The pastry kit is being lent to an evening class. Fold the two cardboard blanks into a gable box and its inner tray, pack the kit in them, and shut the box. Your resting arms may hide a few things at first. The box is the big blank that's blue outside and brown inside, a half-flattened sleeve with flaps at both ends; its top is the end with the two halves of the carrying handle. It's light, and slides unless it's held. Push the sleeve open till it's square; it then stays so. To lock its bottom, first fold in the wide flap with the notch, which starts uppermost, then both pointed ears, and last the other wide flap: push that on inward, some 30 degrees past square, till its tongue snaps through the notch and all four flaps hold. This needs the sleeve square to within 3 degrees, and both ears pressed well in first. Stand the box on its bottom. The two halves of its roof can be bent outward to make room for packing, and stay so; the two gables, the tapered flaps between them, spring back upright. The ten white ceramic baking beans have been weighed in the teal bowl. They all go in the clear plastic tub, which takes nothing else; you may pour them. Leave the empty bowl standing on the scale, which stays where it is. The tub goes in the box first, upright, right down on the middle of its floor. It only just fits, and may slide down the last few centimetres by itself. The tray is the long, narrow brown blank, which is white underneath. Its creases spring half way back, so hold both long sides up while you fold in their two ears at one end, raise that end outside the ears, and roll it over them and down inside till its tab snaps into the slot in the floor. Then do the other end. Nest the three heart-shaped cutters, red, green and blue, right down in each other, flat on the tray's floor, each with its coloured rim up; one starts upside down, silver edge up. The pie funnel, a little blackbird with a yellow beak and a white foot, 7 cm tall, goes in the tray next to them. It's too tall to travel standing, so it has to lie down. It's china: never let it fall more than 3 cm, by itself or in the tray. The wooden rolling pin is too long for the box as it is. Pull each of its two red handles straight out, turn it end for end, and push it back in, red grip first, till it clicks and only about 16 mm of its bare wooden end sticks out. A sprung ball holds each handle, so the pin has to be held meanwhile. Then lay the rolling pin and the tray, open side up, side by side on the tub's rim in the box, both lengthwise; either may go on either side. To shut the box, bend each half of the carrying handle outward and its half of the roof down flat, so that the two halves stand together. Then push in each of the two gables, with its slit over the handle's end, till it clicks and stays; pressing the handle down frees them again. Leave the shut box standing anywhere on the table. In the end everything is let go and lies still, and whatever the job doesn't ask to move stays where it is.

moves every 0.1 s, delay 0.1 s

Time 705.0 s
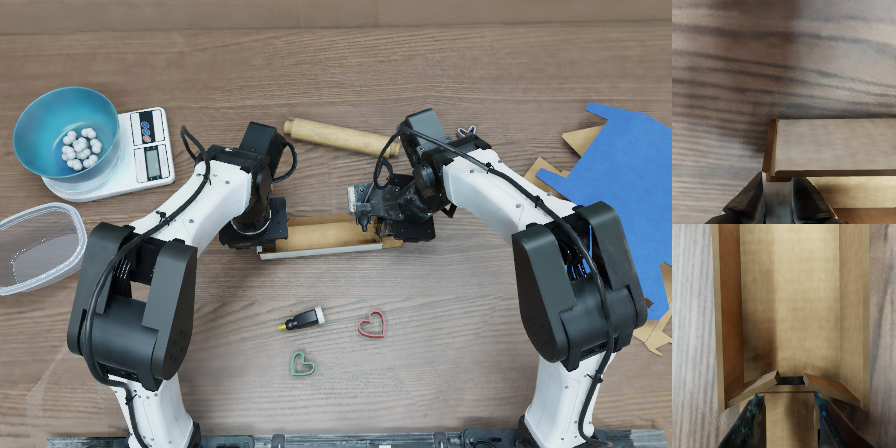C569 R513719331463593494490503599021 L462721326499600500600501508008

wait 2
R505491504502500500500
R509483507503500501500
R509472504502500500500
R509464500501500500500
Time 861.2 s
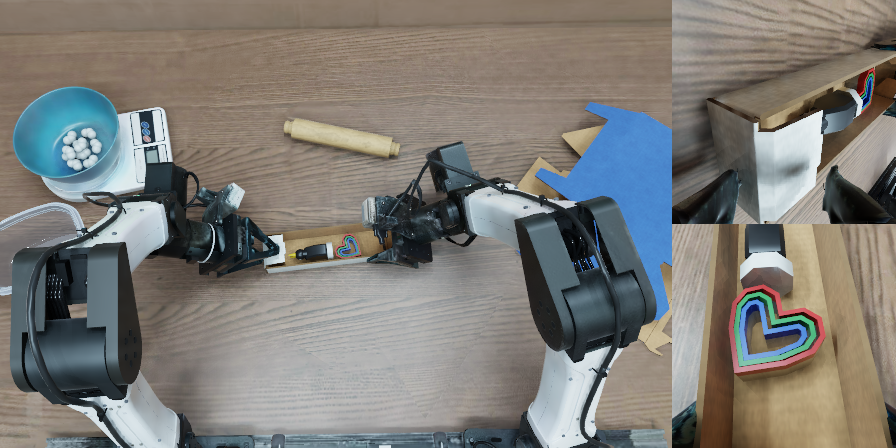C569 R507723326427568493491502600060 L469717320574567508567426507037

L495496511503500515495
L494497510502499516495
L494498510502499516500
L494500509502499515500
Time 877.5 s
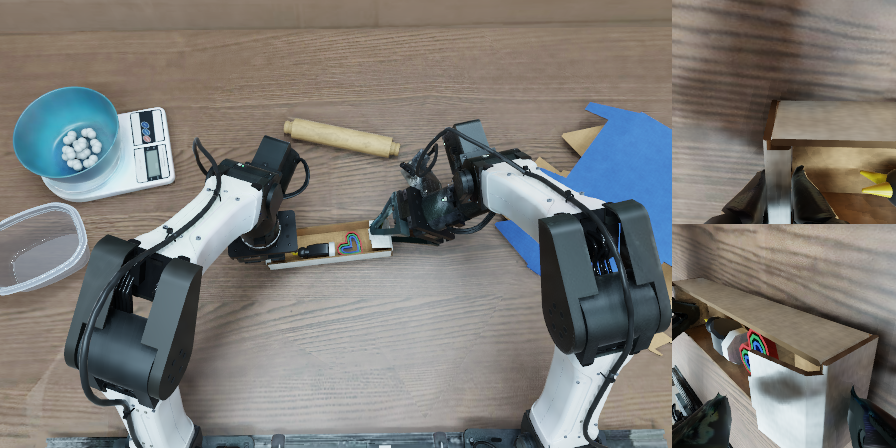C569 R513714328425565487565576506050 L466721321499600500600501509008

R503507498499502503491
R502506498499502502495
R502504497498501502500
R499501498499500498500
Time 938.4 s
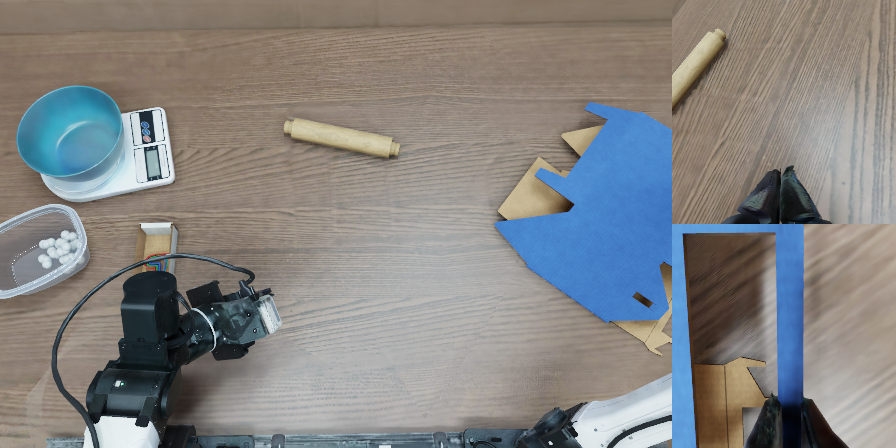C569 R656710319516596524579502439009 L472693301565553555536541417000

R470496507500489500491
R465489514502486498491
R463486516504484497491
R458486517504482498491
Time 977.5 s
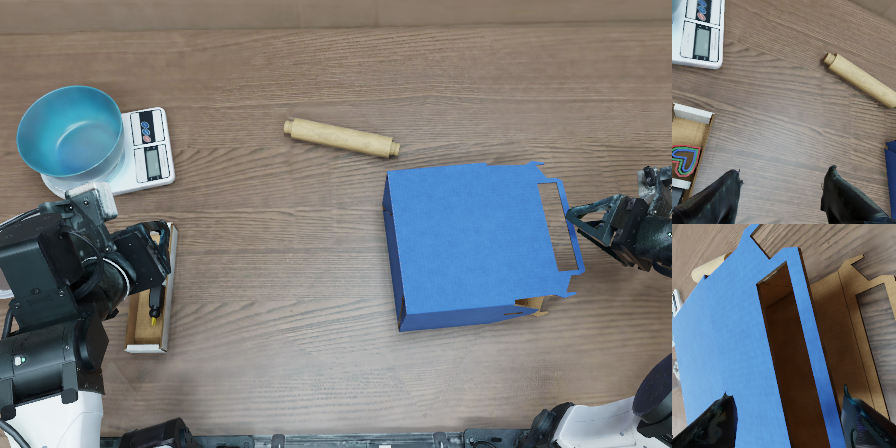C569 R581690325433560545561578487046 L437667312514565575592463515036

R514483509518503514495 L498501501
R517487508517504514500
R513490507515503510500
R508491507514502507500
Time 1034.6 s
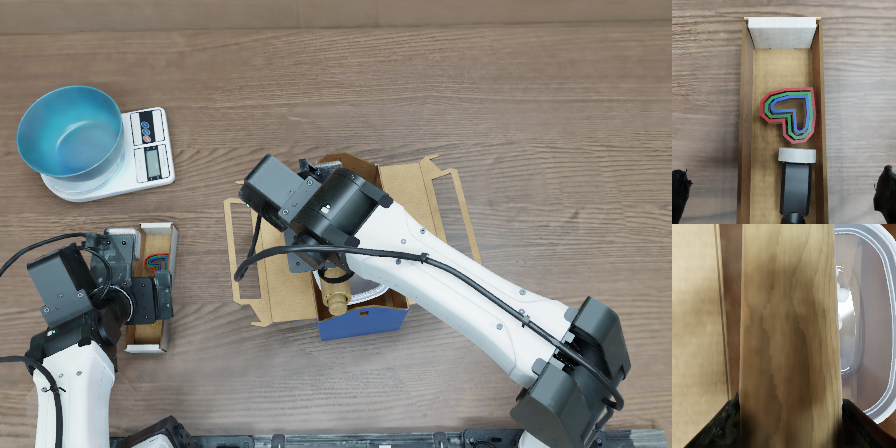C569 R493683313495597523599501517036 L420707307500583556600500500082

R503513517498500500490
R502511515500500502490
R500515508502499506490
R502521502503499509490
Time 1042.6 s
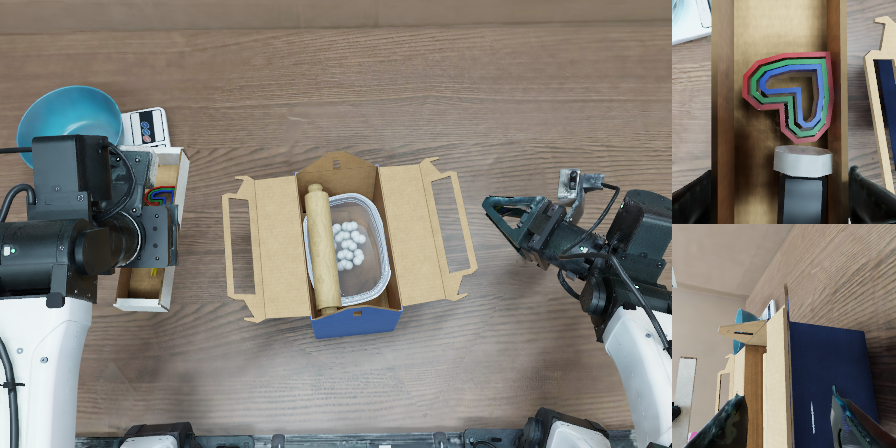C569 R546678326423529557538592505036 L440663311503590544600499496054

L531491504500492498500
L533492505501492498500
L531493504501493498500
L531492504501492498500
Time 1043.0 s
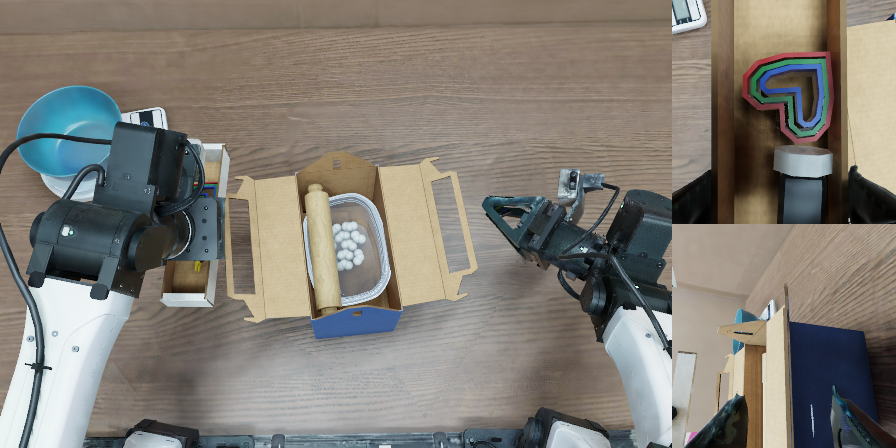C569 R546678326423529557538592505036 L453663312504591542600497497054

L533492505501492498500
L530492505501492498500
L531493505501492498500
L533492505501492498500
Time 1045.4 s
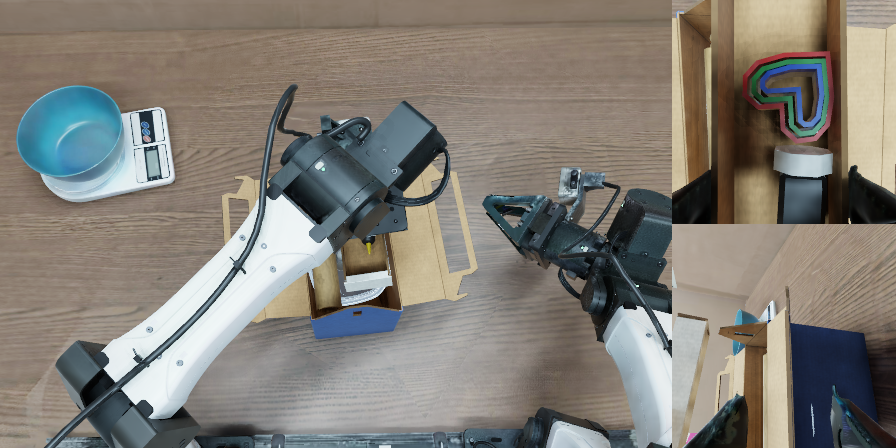C569 R546678326423529557539592505036 L501664317506593537599490511054

L499494501
L499494501
L500495501
L500496501
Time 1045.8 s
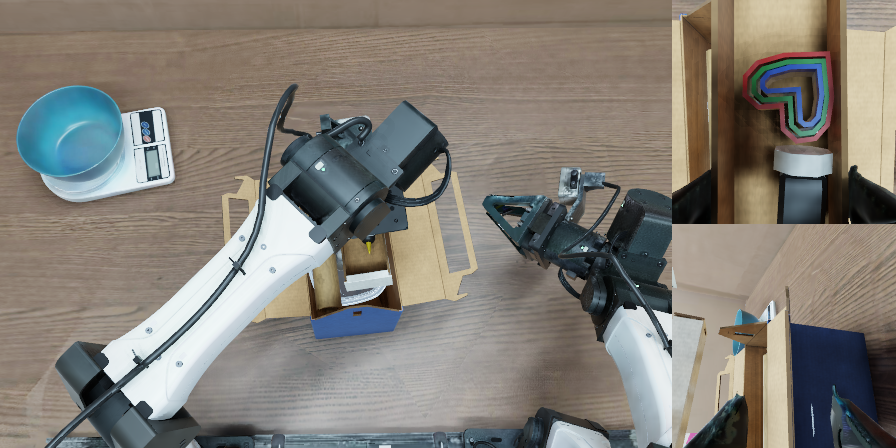C569 R546678326423529557539592505036 L501663318505592538599490511054

hold
hold
hold
hold
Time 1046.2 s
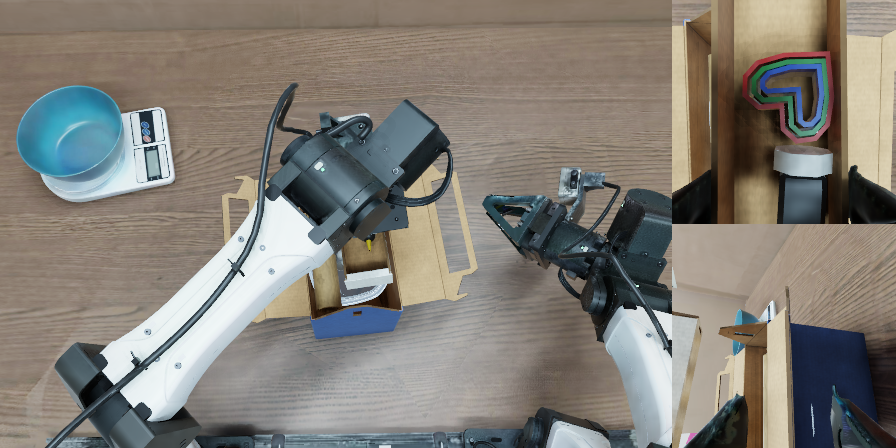C569 R546678326423529557539592505036 L501662318505592539599490511054

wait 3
L499514499494500500500
L497527498489500501500
L500530495486501499500
L502529492485503497500
L502520492489503497500
L501513493492503498500
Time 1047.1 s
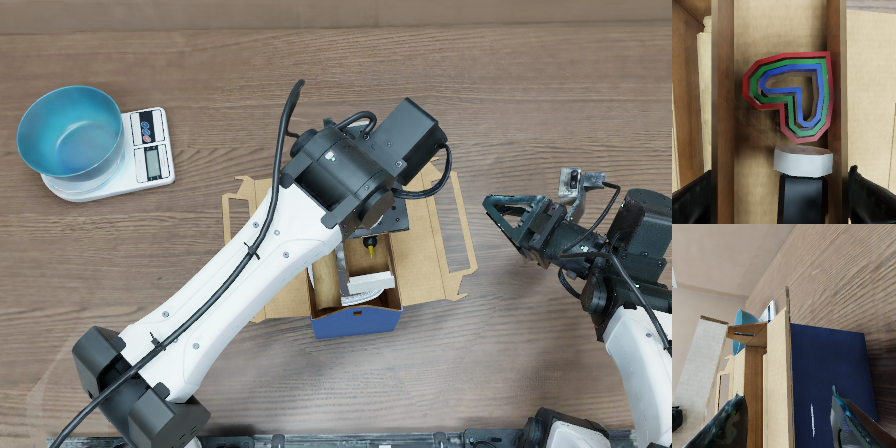C569 R546678326423529557539592505036 L502668317506595529599490512054

L499509495495502499500
L498509497496502499500
L497509497496501500500
L496508498496501500500
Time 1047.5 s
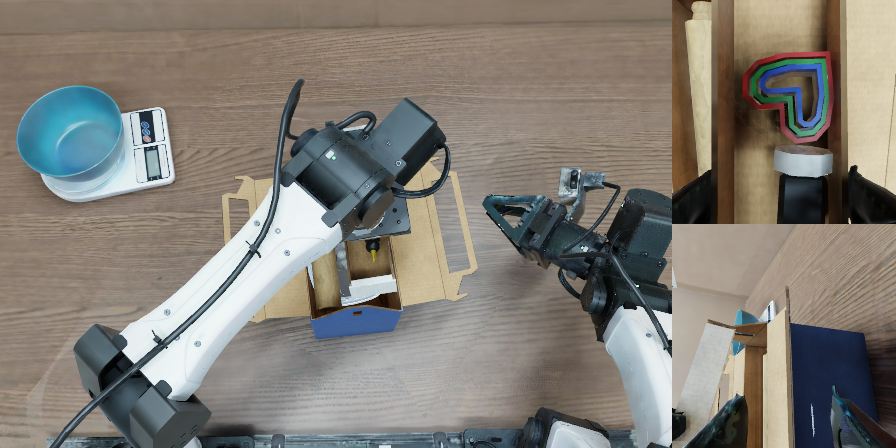C569 R546678326423529557539592505036 L503669316507596526599489511054

L496510498
L495514498
L497515498
L498511499
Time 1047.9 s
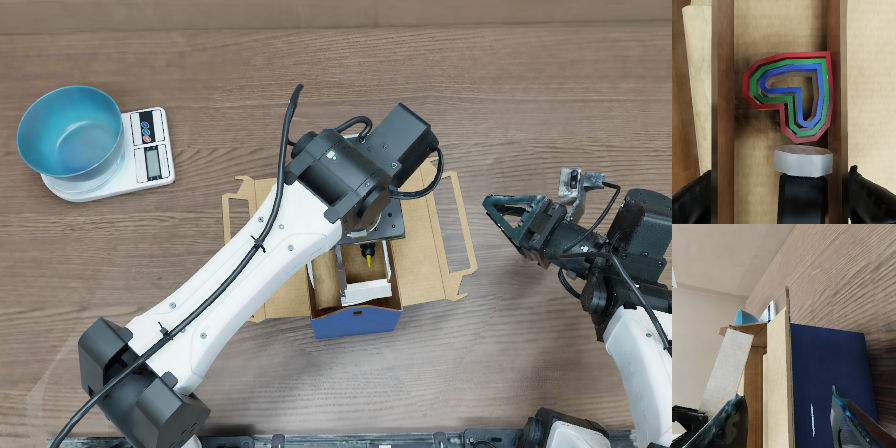C569 R546678326423529557539592505036 L501675316506597522599491511054

L498508499
L498507499
L498508499502500498500
L498509500503500498500
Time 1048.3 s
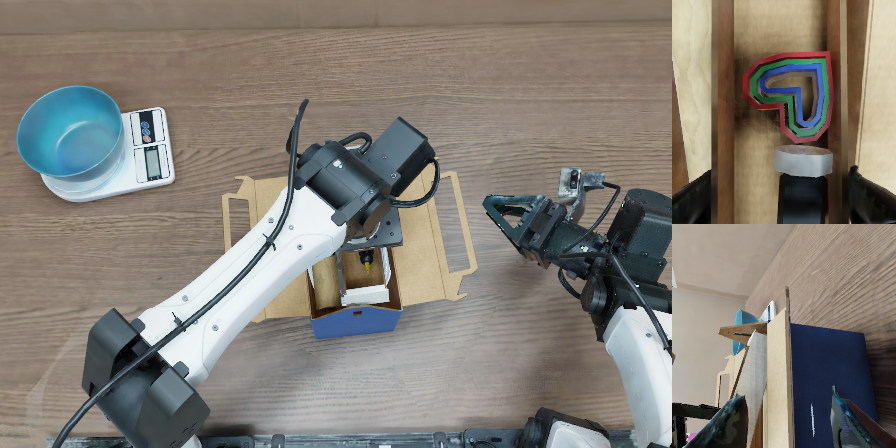C569 R546678326423529557539592505036 L501682316505598521599492511054

L498510499503500498500
L499510498502500498500
L500507497506500498500
L502505496510500498500
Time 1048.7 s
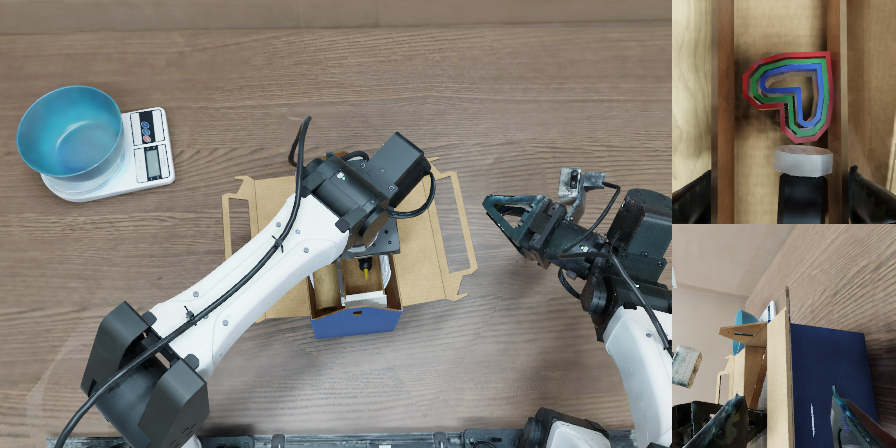C569 R546678326423529557539592505036 L501690316506598521599492511054

L499499495508500499500
L499499494510499501500
L499500495512498500500
L499500495513498501500
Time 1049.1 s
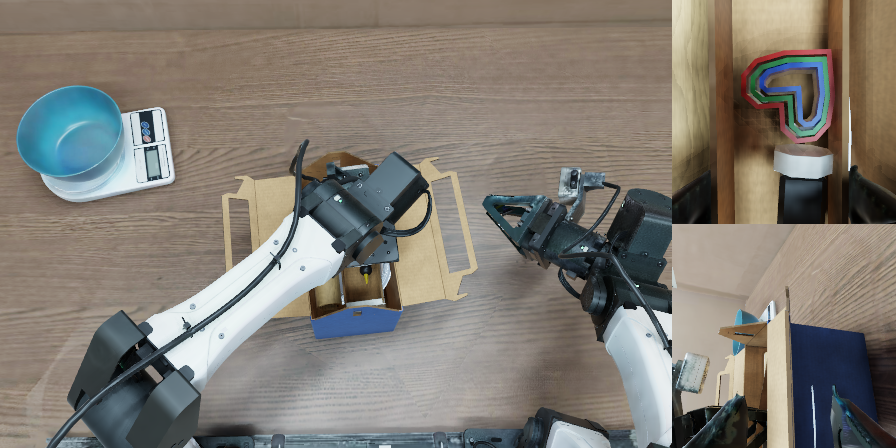C569 R546678326423529557539592505036 L502693316507595530599490509054

L498496496509498501500
L498497498509497501500
L498498500510496500500
L498500501511496500500
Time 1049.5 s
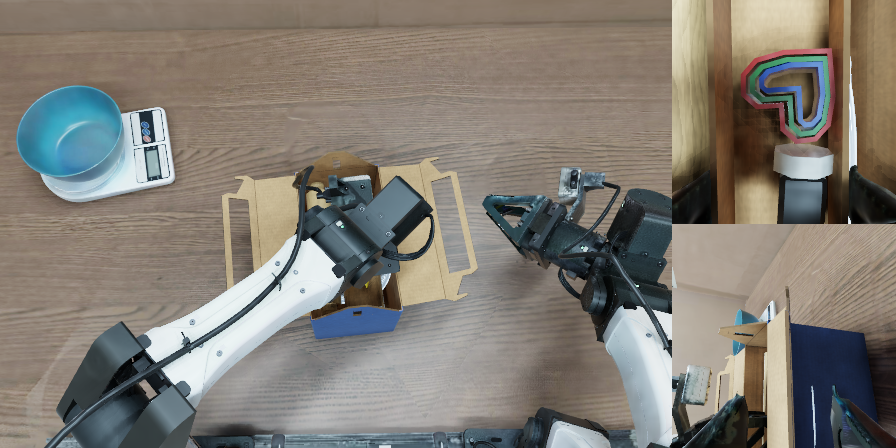C569 R546678326423529557539592505036 L502695315506592538599491508054

L497500501511496501500
L496499501508496502500
L495499500505497502500
L495499500503497502500
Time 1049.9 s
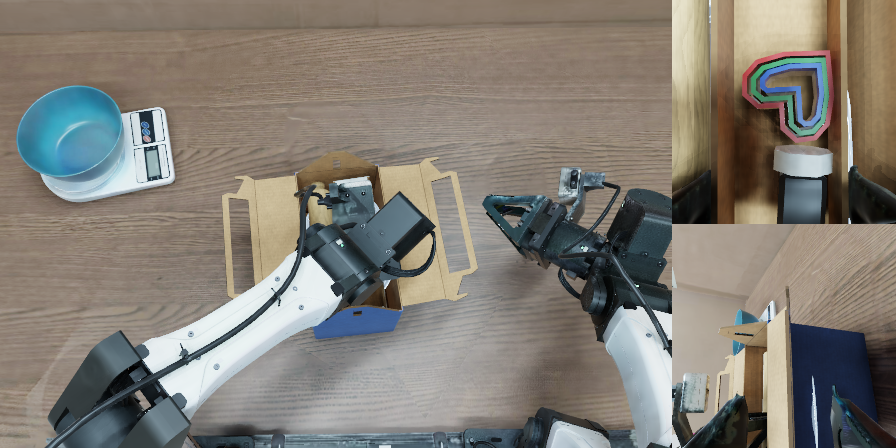C569 R546678326423529557539592505036 L502695315506589545599489509054

L495499500503497501500
L495499500503497501500
L495499499503498501500
L496499499502498501500
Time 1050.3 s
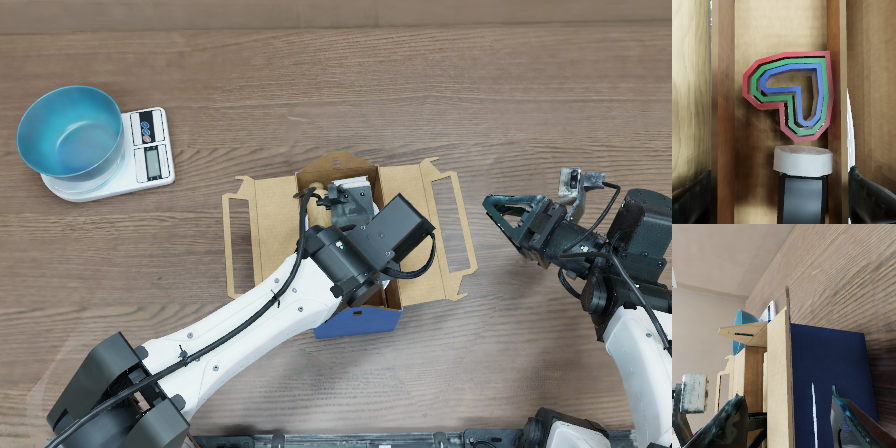C569 R546678326423529557539592505036 L502695315505588547599489510054

L497499500
L498499500
hold
hold
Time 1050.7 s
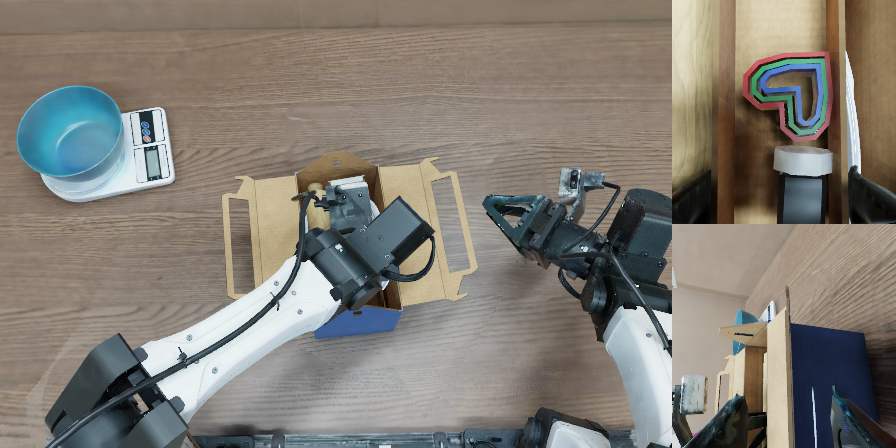C569 R546678326423529557539592505036 L501695316503588548599490511054

hold
hold
hold
L501499499500501500514
L501499499500501500510
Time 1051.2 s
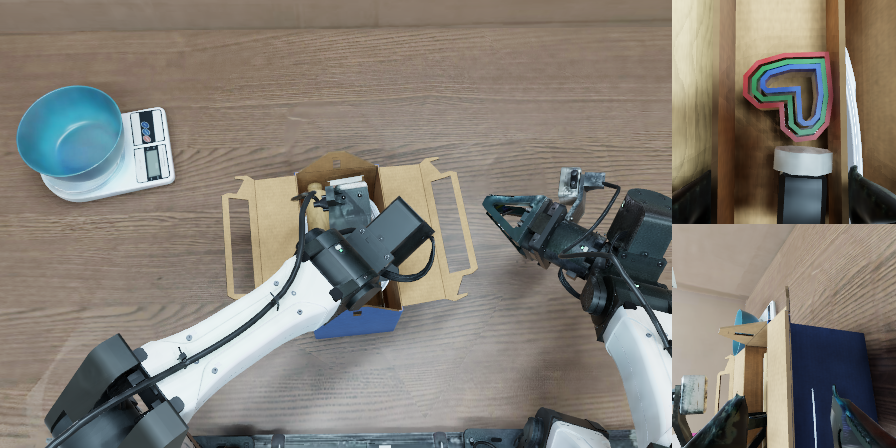C569 R546678326423529557539592505036 L501695316503588548599490512056

hold
L502498500
L502498500
L502498500
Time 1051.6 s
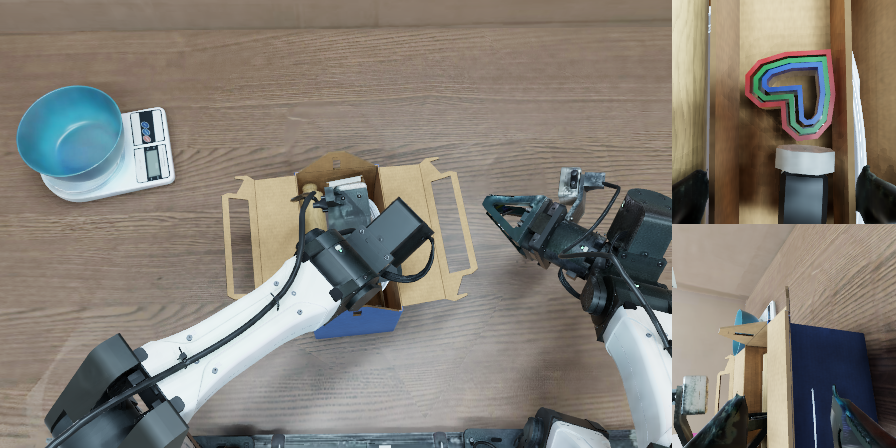C569 R546678326423529557539592505036 L501696315503588548599491512064

L502498500
L502488502501500498500
L501479504502499497500
L500466506503499497500
L498456507503499496500
L490447512503499496500
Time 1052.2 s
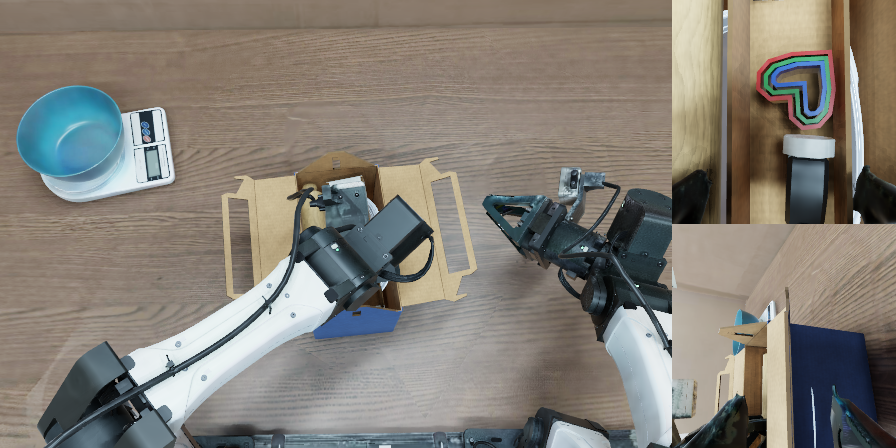C569 R546678326423529557539592505036 L500691314502588547599492511064

L481442516503499496500
L472454514505498490500
L469467509507499484500
L474483502505500486500
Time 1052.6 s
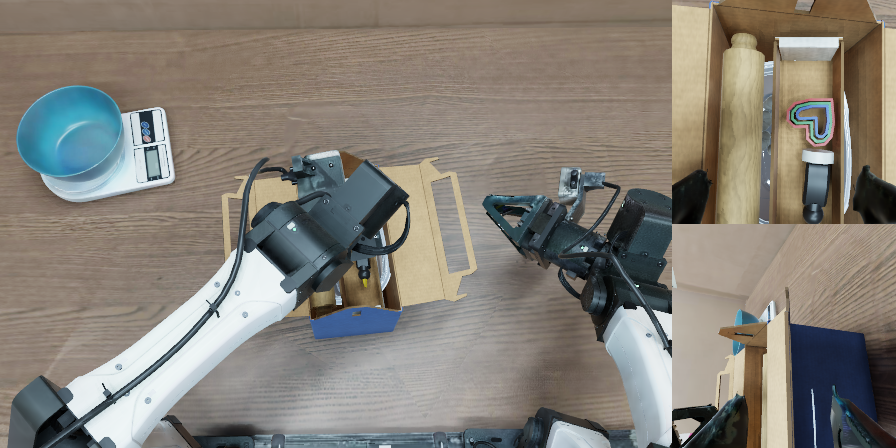C569 R546678326423529557539592505036 L492675317506585552598485515064

L474496497503501485500
L474503497504501482500
L469503494505500478500
L470499493506500476500
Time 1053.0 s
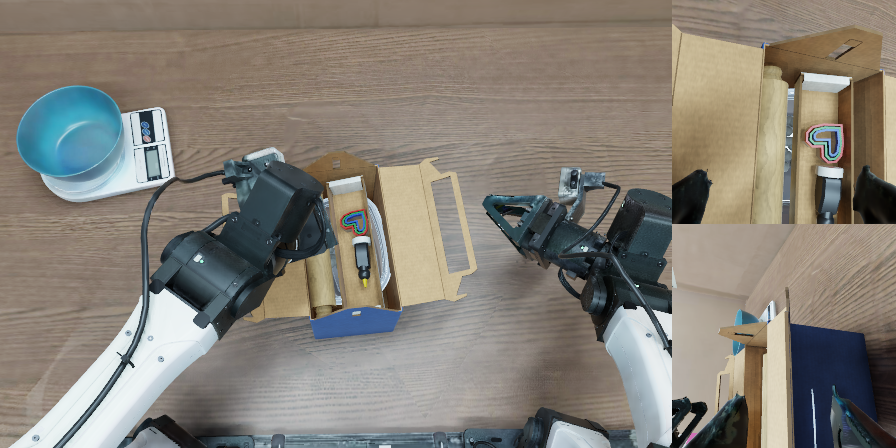C569 R546678326423529557539592505036 L480671318518578560592465517064

L472499492506501476500
L474500492506502476500
L476501492506504475500
L478500492507505474500
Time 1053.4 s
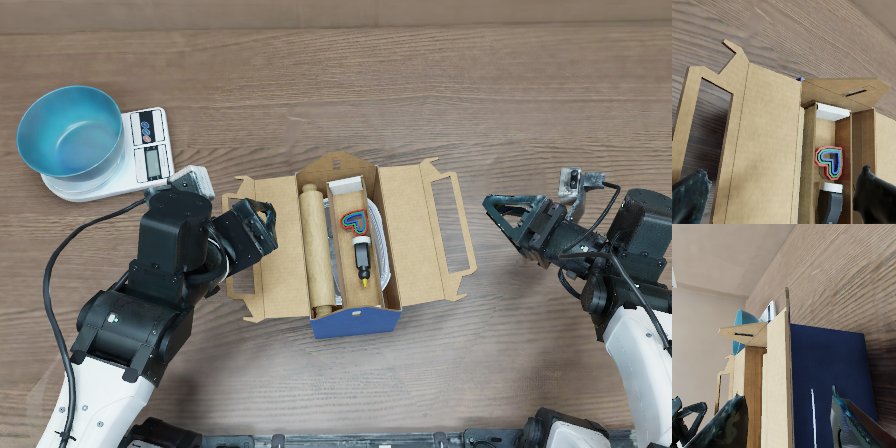C569 R546678326423529557539592505036 L466670316530564571579442518064

L483506493506506476495
L491511493505507479495
L497513494503508481494
L500510494502507485494
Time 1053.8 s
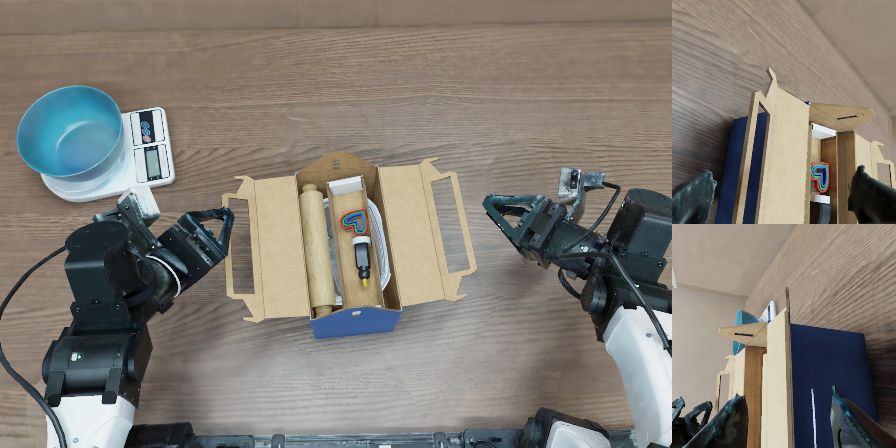C569 R546678326423529557539592505036 L456673316540549577564425515059

L501507496503507487494
L501506497503506489494
L500507497502505490494
L500506497502504490494
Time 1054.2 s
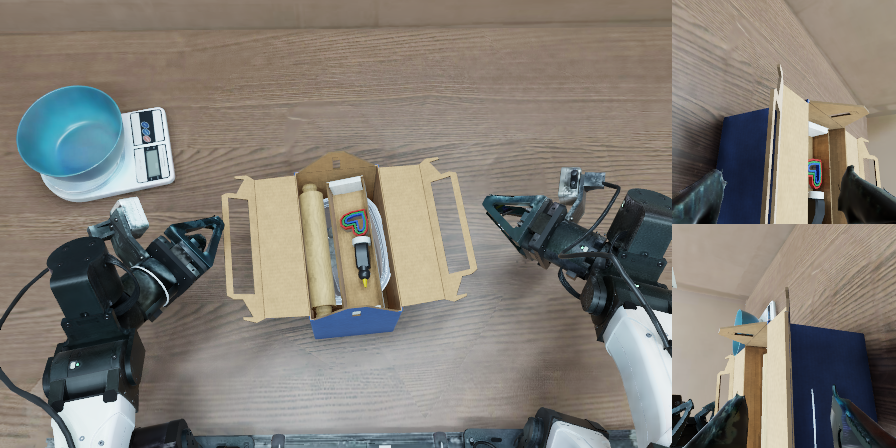C569 R546678326423529557539592505036 L454676315547542578556418510050

L500505498502503491494
L500506498502503491494
L499506498501503491494
L500505498500503492494
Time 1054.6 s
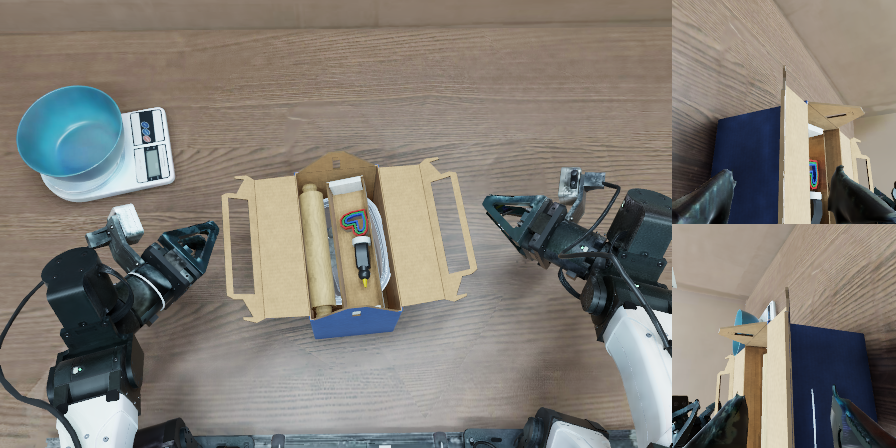C569 R546678326423529557539592505036 L453678315549536579552415506041

L502503498499503494500
L502502498499503495500
L501501499499502496500
L501502500499502496500
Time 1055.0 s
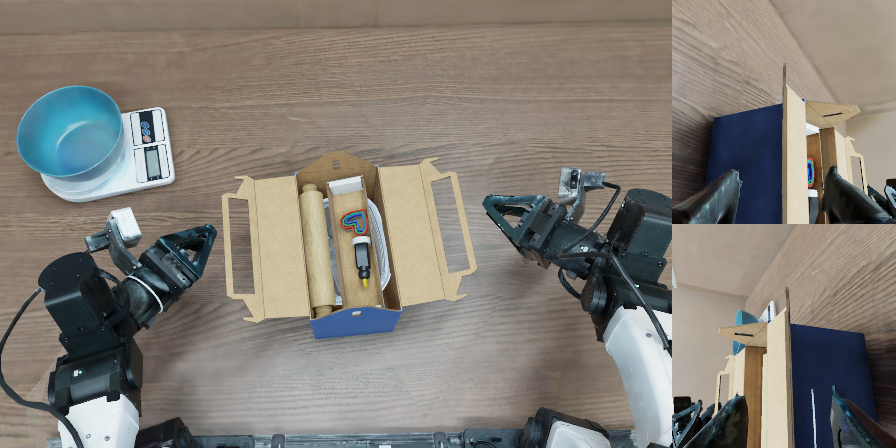C569 R546678326423529557539592505036 L453678314551534579549413505037

L501502500499502497500
L501501499499501497500
L501501500
hold
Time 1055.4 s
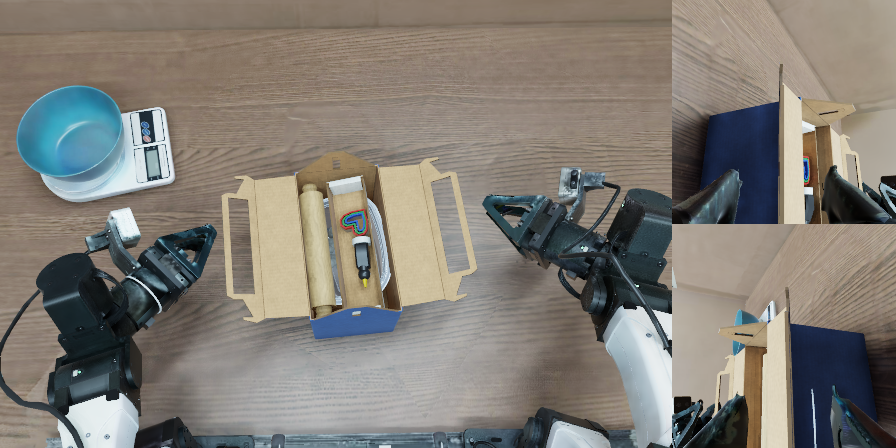C569 R546678326423529557539592505036 L453678314553532579547412505037

hold
hold
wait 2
R489506496 L507509504499501501500
R479511492 L515517508497502502500
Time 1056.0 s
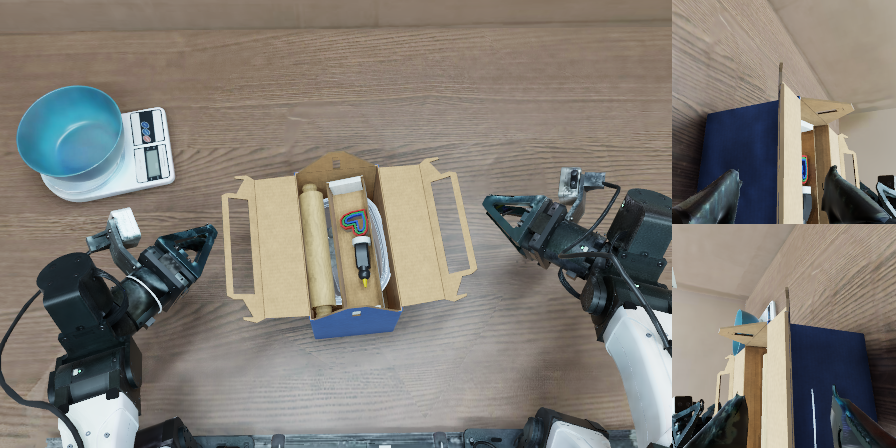C569 R546677327423529557539592506036 L454678315553531579546411504037

R473519489497500499500 L518520508496501501500
R473524487493502500500 L516517507496499502500
R480519494495503500500 L512510506498496502500
R484515497497505500500 L510503507501495502500
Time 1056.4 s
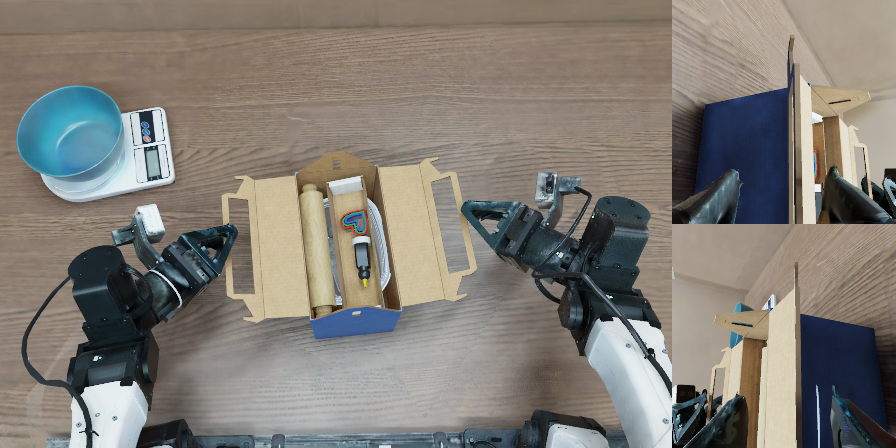C569 R539680325423529556540591509036 L460683317556534575547412504037

R491512497497504500500 L504502506501495501500
R495512495496503500500 L500502504499496501500
R498510495496502500500 L498502502499497501500
R497509494497501500500 L499501502
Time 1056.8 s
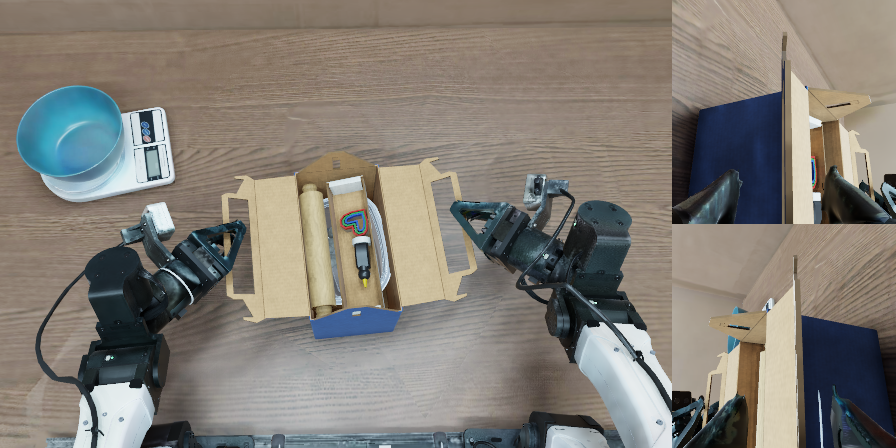C569 R536681326424529559541591507036 L462683318554533577548412504037

R497508494
R496508494
R497506495
R499503497
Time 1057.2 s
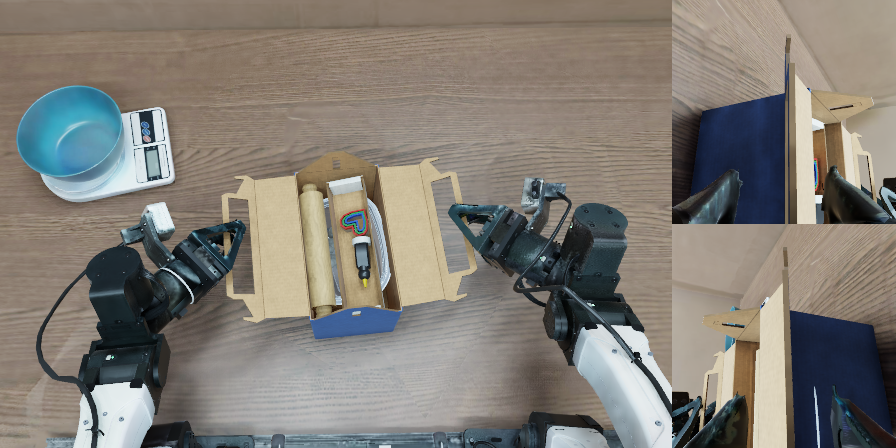C569 R536683325425530558541591505036 L462684318553534578548412505036

R500501499500500500464 L500500500500499500464
R500500499501500500464 L500500500500500500464
R500500499501500500489 L500499500500500500488
hold
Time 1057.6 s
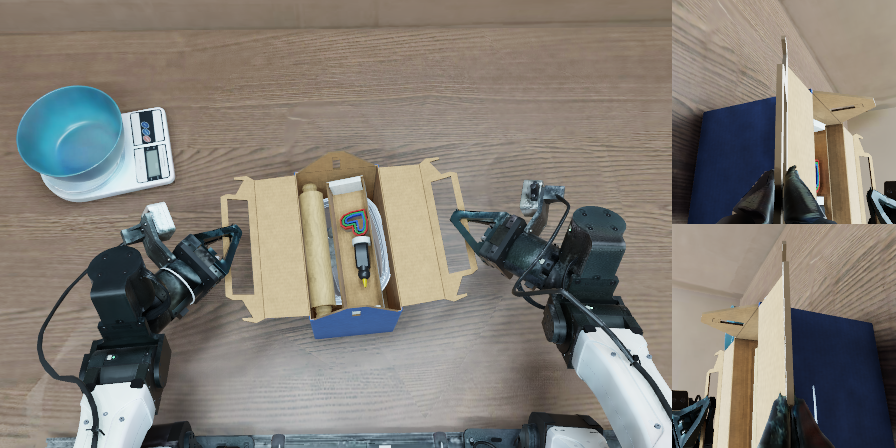C569 R536683325425530559541591505003 L461684318553534578548413505002

hold
hold
R497487500501500495498 L505486501500501505499
R493472500504499489498 L509473502500501511499
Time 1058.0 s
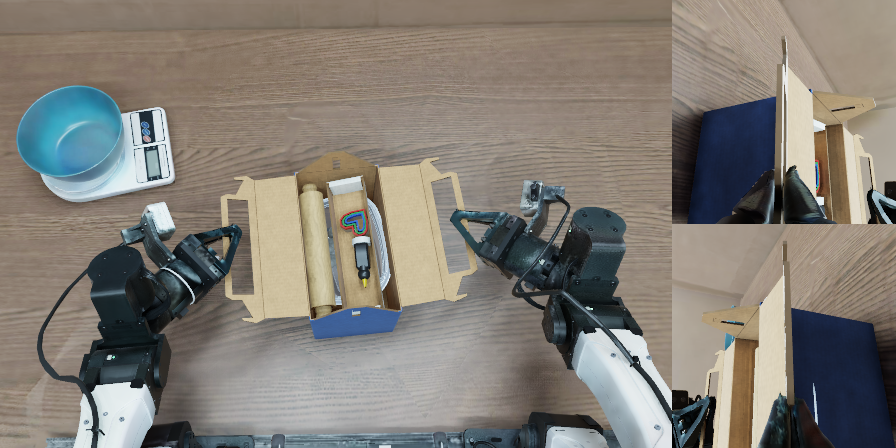C569 R536683324425531559541591505003 L462684318552535578549413506002

R490462502506499485498 L514463504502501515499
R486459503508498485498 L517460505504502516499
R481462503507497485498 L523465504502503515499
R479466503506497484498 L526473504501503516499
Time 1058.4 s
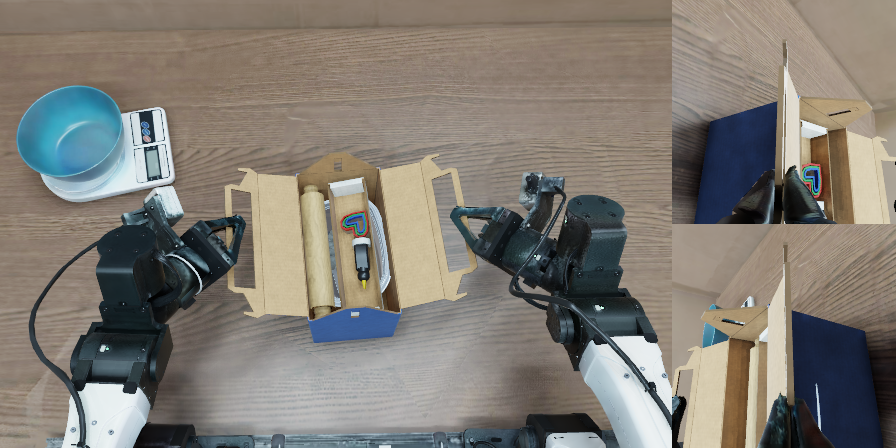C569 R534676323432542560555583505003 L464675319545545577562422509002

R477474503504497483498 L527479504500503517499
R477481503503499482498 L526483506500502518499
R476485503503500482498 L526487506500500519499
R476487504503500481498 L527489507501500519499
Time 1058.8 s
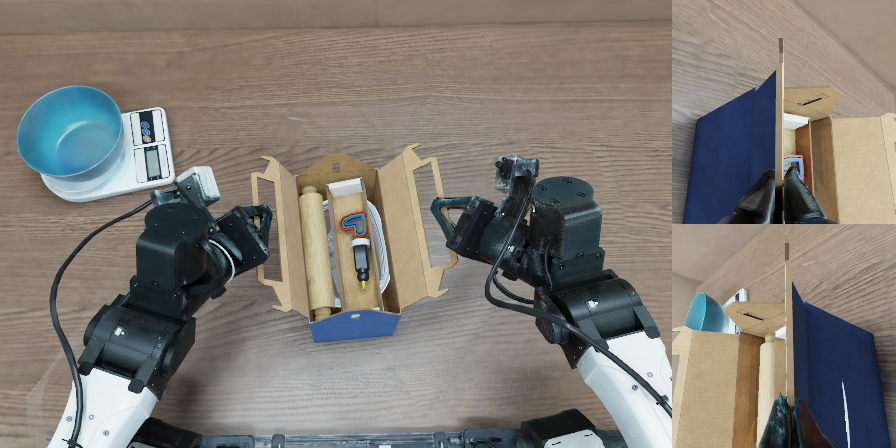C569 R525667322437551559568572510003 L474668319539554574575434508002

R476492503503501481498 L526497506501499516499
R477494504504502481498 L524505506500498513499
R477501504503502485498 L522513505500498509499
R479506504501502490498 L520518504500499506499
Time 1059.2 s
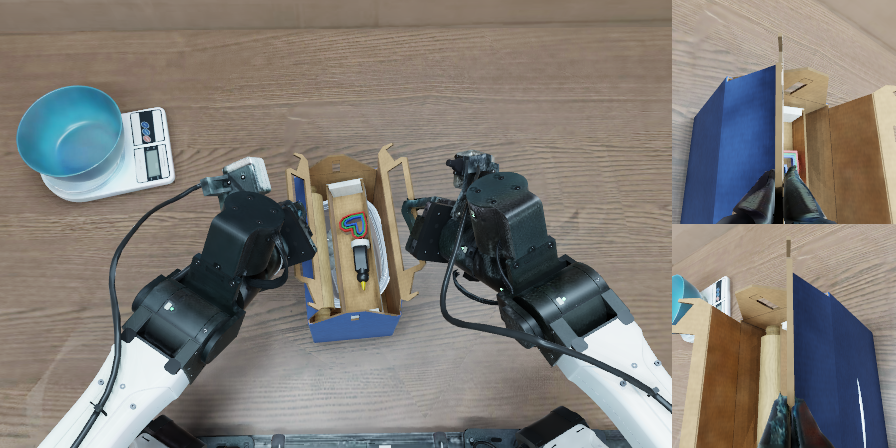C569 R516665320447560559580559512003 L484668320531561573584447508002

R486506504501502493498 L513516503499499504499
R489510503500502495498 L509514503500499502499
R490512503499502496498 L507511503
R491514503499501496498 L507510504501499501499
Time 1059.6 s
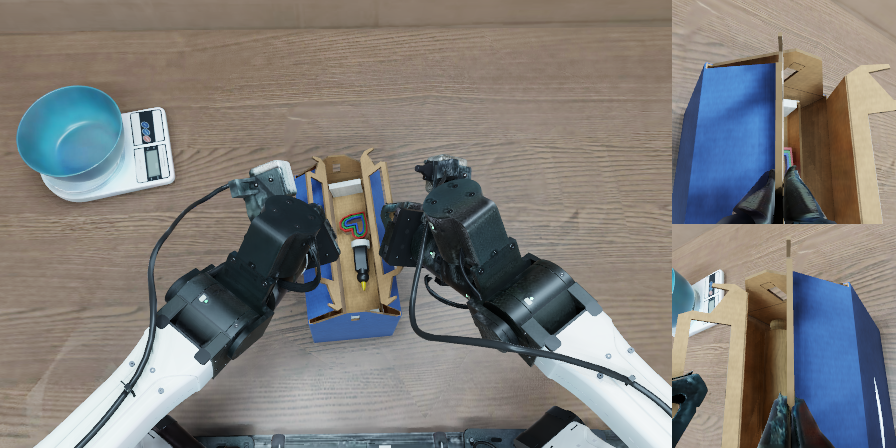C569 R510667320450563560583554513003 L489672320529562573586449508002

R493514503499501496498 L505508504502498500499
R494514502499501497498 L504506504
R497512502499501497498 L502504503
R496512503499502498498 L501502503
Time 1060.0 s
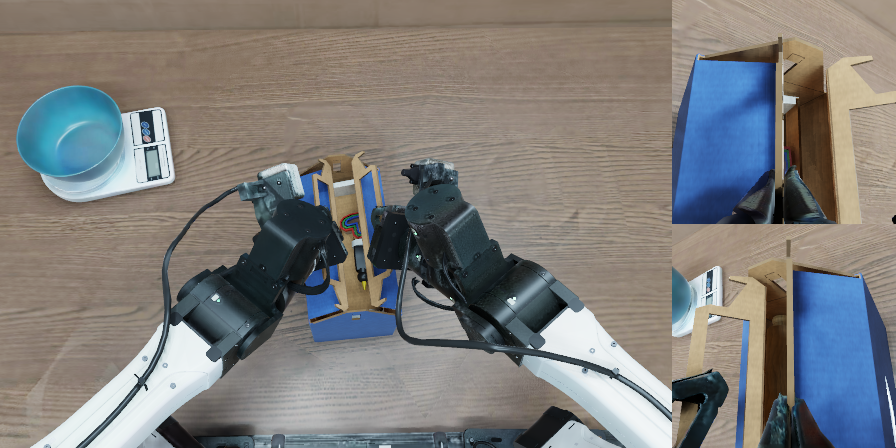C569 R508669319451563560584553513003 L491674321529561573586449508002

R495511503 L501501503
R494512504500502499498 L500501503
R494510505501502500498 L500501503
R496508505 L500500503
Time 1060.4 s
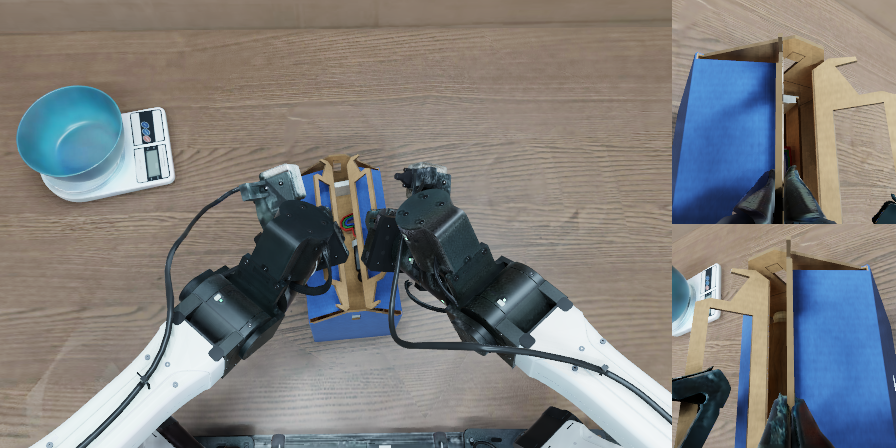C569 R506671319451563560584553513003 L491674321529561573586449508002

R498504504 L499500502
R499502504 L499500502
R499501504 L498499502
R499501504 L498499501500499500519
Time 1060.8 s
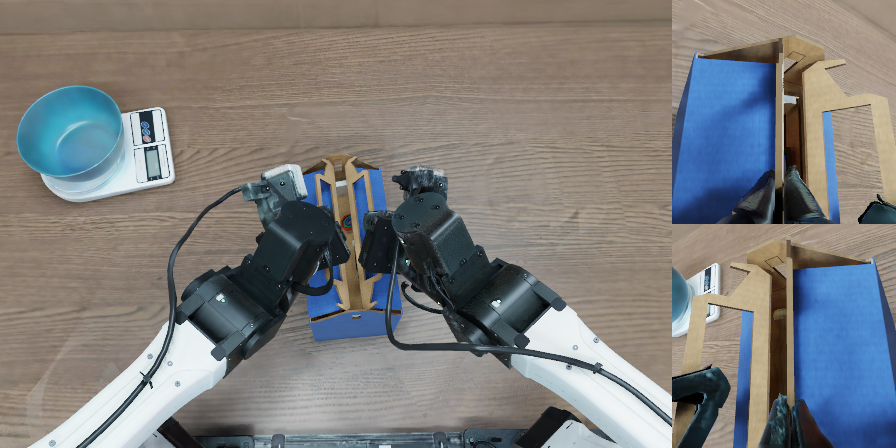C569 R505673319451563560583554512003 L492675321529561574586449508002

R499501504 L498499501500499500519
R500501504 L499500500500500500512
R500500504
R501499503
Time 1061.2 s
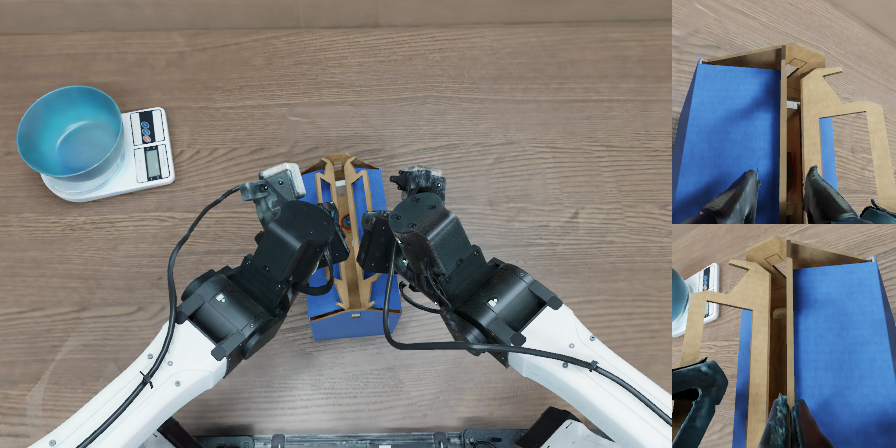C569 R505673320451563560584553512003 L491674322528560575586449509020

R501499503
R501498502501501499518 L501501499
R501498502501501499518 L501501498
R501498501500501500512 L502501498
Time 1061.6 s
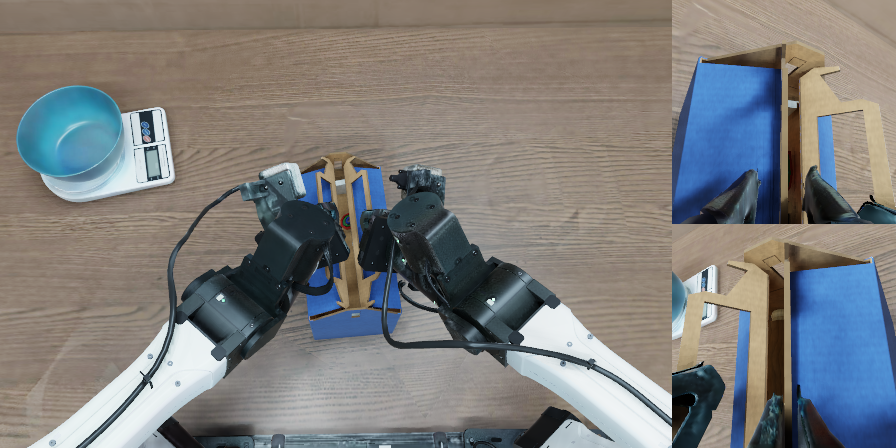C569 R505673320452563561584553511013 L491674322528560575586449509020

R498498499 L501501498
R498498499
R498498499
R497497499
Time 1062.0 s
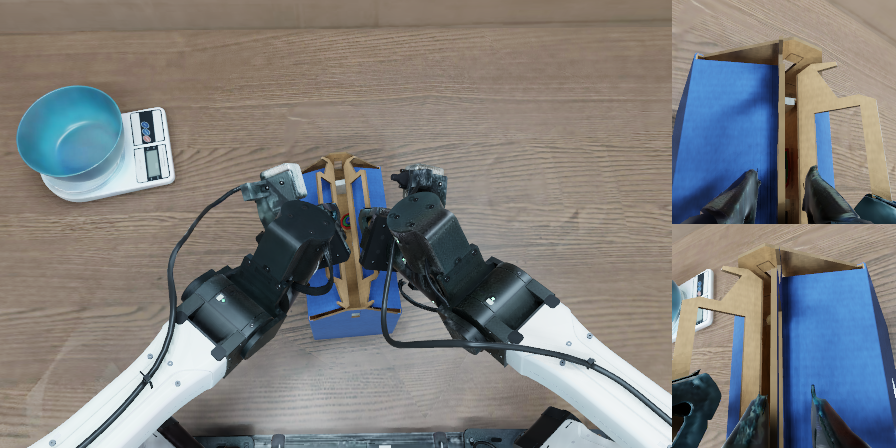C569 R506674321454563562585552511019 L492674321529560574586449508020

R497497499
R497497499
R498498499
R499498499
hold
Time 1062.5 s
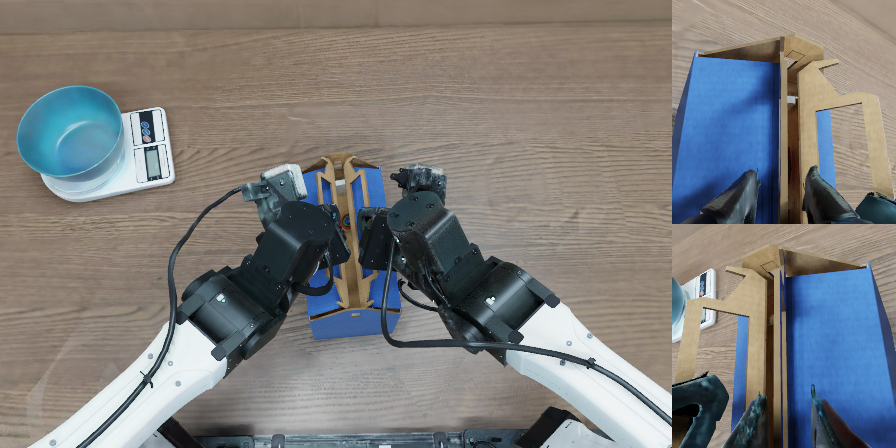C569 R505673321453563562584553511019 L492675321529560574586449508020

hold
hold
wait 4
R505485502502500501500 L495486501501499499500
R511471504503501502500 L489471502502498498500
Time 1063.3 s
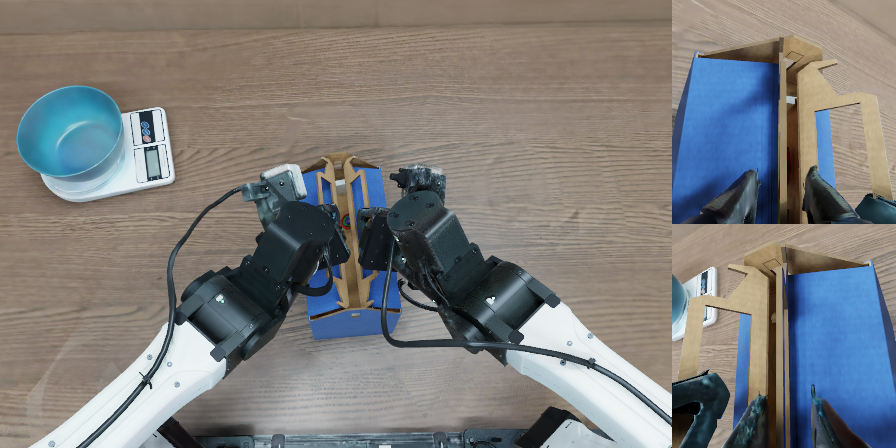C569 R505673320452564561584553511019 L491675321529561574586449508020

R511466504503500502500 L488461504504499497500
R512467504503500501500 L491453506506500496500
R507475502502498499510 L493463503504500497500
R504481502500498497510 L494474502502501499500
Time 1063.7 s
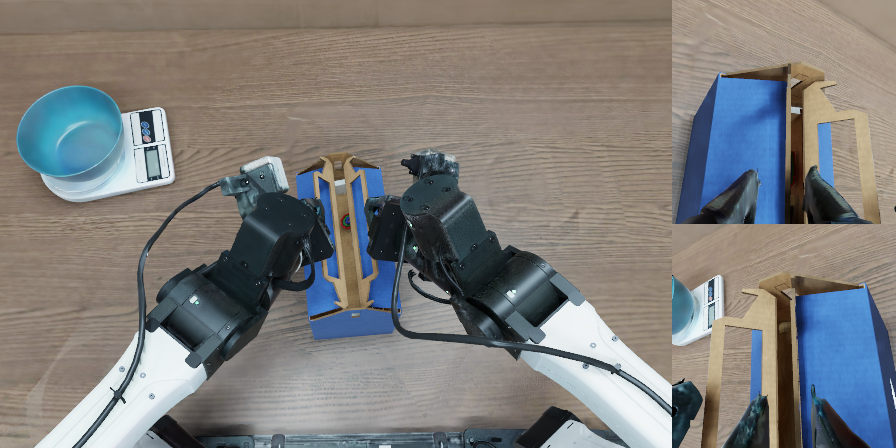C569 R507665321452564561584554510022 L486667320527561575586450510020

R498487501498497493518 L483484499
R493493502496496489514 L471488497503503500500
R491501502495496487507 L469491495504504500500
R489503502494495484513 L482501489507510503500
